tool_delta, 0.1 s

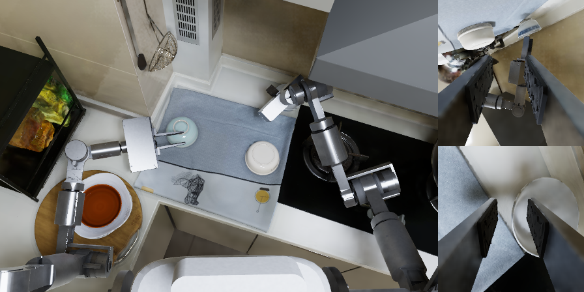R 219 1152 678, -2 89 46, 71 -31 63, 28. L -103 1123 520, 95 18 26, -19 -34 92, 28. Camera 1244, 2 92 40, 100 -2 0

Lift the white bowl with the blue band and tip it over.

R500500500500500500501 L500500500500500500501
